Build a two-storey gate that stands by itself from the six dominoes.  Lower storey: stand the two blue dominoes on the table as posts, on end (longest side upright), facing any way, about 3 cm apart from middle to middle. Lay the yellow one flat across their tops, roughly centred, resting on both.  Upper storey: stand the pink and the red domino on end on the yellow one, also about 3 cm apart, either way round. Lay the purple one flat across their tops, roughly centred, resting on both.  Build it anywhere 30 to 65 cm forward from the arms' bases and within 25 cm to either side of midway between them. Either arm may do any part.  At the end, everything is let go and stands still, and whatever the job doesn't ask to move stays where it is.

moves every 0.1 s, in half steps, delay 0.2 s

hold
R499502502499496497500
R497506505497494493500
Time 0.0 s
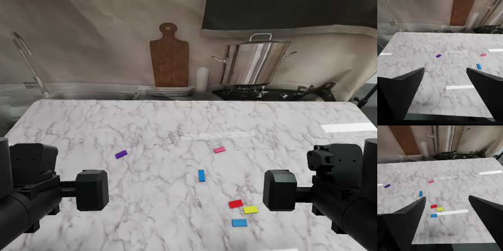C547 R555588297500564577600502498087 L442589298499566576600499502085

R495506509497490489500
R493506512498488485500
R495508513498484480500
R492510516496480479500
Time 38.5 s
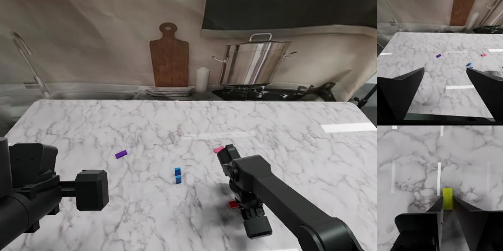C547 R548650302536593505513501401016 L442589298499565576600499502085

R484468507497460505500
R481468508498460503500
R479466508498460503500
R478468510499460502500
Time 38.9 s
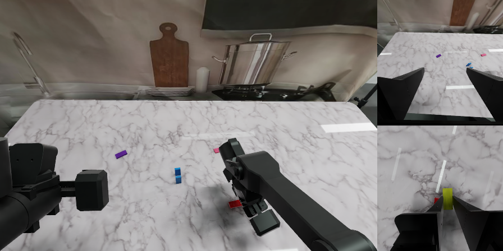C547 R545644303530595511537500407016 L442589298499565576600499502085

R476468509501460503500
R484478507502476501500
R495490504500492500500
hold
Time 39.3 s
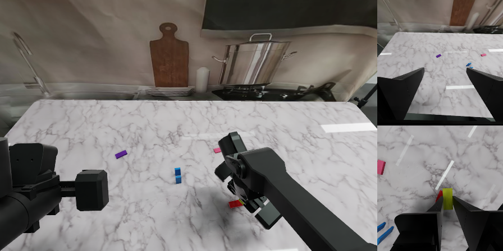C547 R541638305524595518560500420017 L442589298499565576600499502085

hold
hold
hold
R492500505502496501500
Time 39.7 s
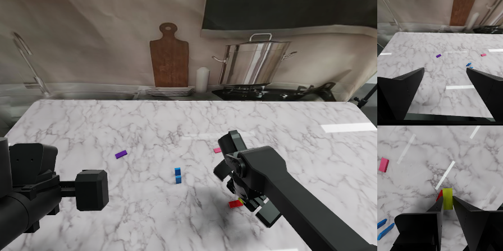C547 R541637305524595518562500421017 L442589298499565576600499502085

R473500519502482501500
R446502535500464500500
R422502549500450500500
R400504554501438498500
R385504555504432498500
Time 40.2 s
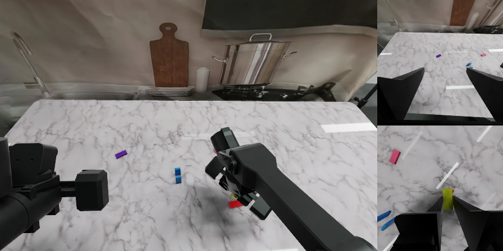C547 R534638310520596522574501432017 L442589298499565576600499502085

R376504551507428497500
R376508542507430497500
R382508534507434497500
R397510524507442497500
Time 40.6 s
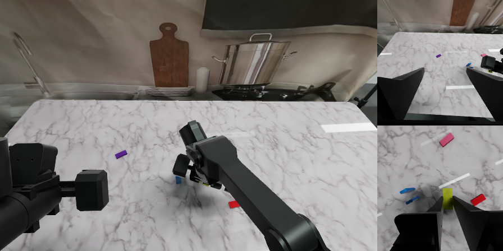C547 R512639321507595531596501473017 L442589298499565576600499502085

R419508514507454497500
R451504508504474498500
R478502501501490498500
hold
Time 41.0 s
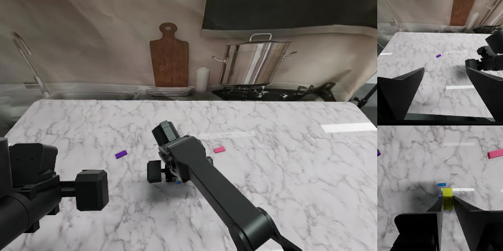C547 R493641325496593536599500510017 L442589298499565576600499502085

hold
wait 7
R500500504
R500502507
R498502511
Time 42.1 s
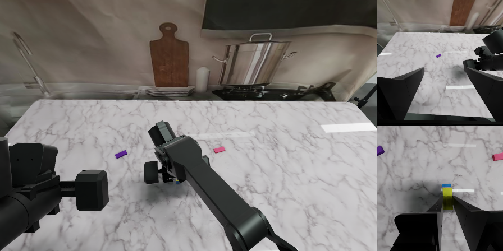C547 R492641326496593535599500512017 L442589298499565576600499502085

R500502507
R499502506
R497502505
R499504509
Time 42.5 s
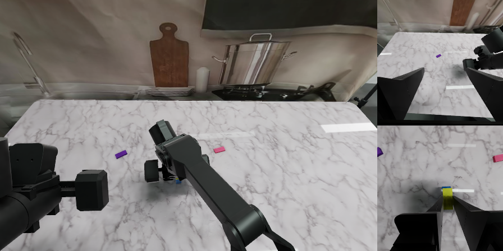C547 R492642327496593536599500512017 L442589298499565576600499502085

R499502506
R499502502
R500504500
R500508500
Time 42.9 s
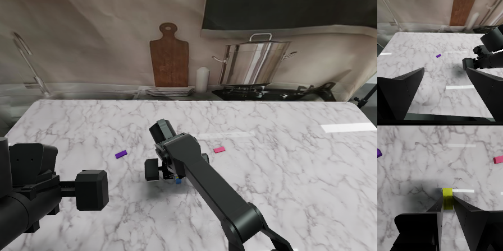C547 R492643328496593536599500512017 L442589298499565576600499502085

R497504501
R500502500
R501504498
R498504499
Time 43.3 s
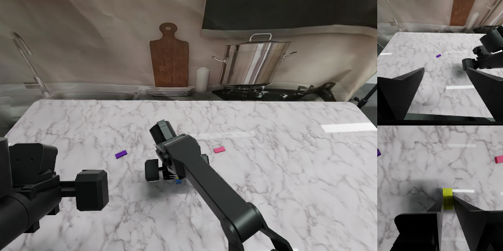C547 R492644328496593536599500512017 L442589298499565576600499502085

R500506500
R500500500
hold
hold
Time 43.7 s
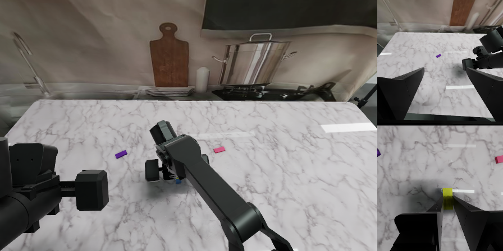C547 R492644329496593536599500512017 L442589298499565576600499502085

hold
hold
R502500501502500501518
R502500501502500501518
R498500499500500500509
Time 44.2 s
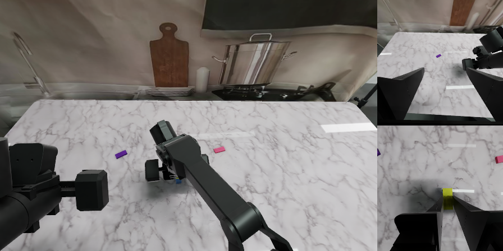C547 R492644329496593536599500512021 L442589298499565576600499502085

hold
hold
hold
hold
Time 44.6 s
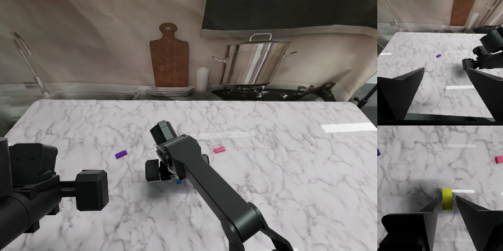C547 R492644329496593536599500512034 L442589298499565576600499502085

R500474500
R500446500
R512434477498516508500
R523444453493530515500
R519470465493522512500
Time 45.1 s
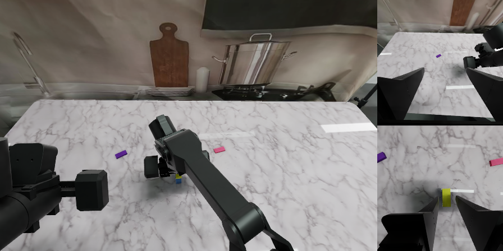C547 R492638328496593536599500511034 L442589298499565576600499502085

R507488488497506505500
hold
hold
hold
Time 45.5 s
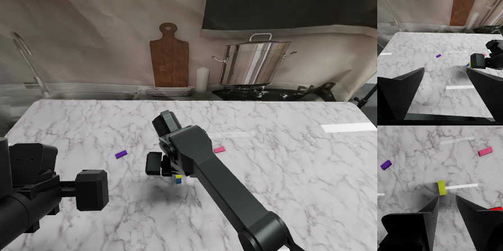C547 R495632323494594534600506499034 L442589298499565576600499502085

hold
R507506500497506501500
R532518498489520507500
R564536494476538516500
R593552488466556526500
R608556479458570531500
R613554467453580535500
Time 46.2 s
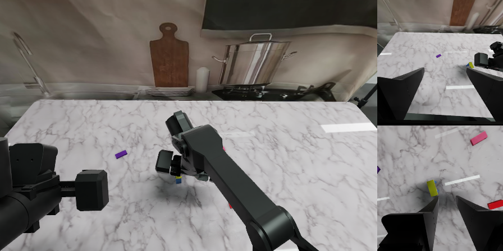C547 R503636322493597524597512480034 L442589298499565576600499502085

R612548458452588534500
R602542451452588534500
R587532452454582533500
R570522458461572530500
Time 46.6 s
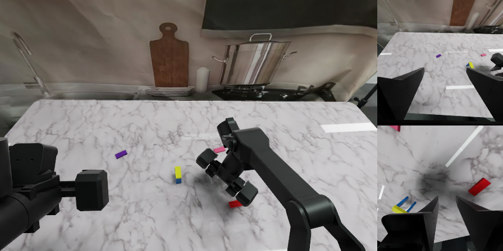C547 R525646315478598501565515426034 L442589298499565576600499502085

R549512464469556521500
R530506478481534512500
R510500492492512505500
hold
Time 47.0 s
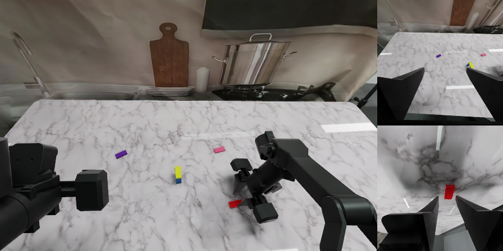C547 R538650307460591492523501403034 L442589298499565576600499502085

hold
hold
hold
hold
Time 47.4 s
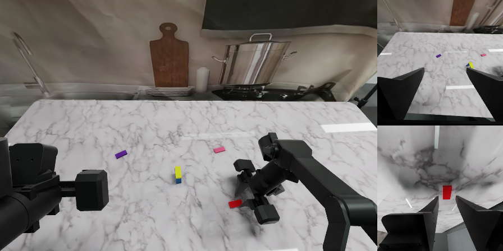C547 R538650307459591492520500402034 L442589298499565576600499502085

hold
R500504500
R498508499
R501510498
R501508498
R501508498
R500508500
R498510499
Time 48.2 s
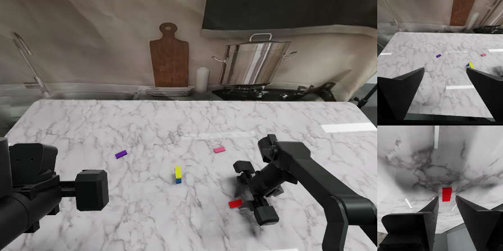C547 R538651306459591491520500402034 L442589298499565576600499502085

R500508500
R501510498
R500508500
R498508499
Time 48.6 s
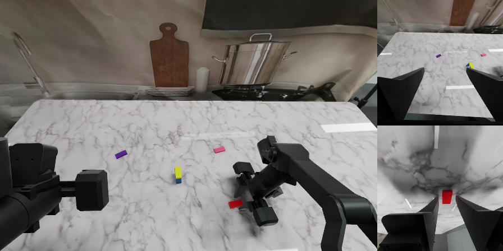C547 R538653306459591491520500402034 L442589298499565576600499502085

R498506499
R500506500
R500500500
hold
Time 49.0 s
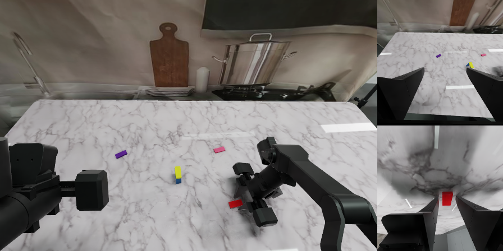C547 R538654306459591491520500402034 L442589298499565576600499502085

R501500498
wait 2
R500500500500500500495
R500502500500500500495
R498502499500500500495
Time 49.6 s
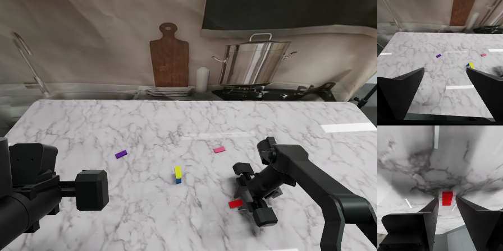C547 R538654306459591491520500402032 L442589298499565576600499502085

R498500499500500500495
R499500497498500499495
R501502498500500500495
R500500500500500500495
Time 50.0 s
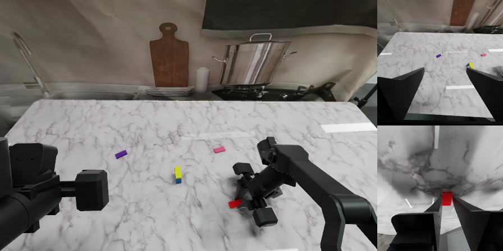C547 R538654306459591491520500402021 L442589298499565576600499502085

R500500500500500500495
R500500500500500500495
R501500498500500500495
R498500499500500500495
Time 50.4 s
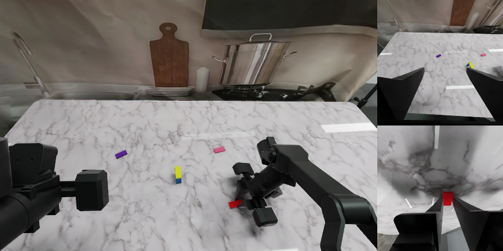C547 R538654306459591492520500402017 L442589298499565576600499502085

R498480499500500500508
R499460497
R496456502514494499500
R491460507528488500500
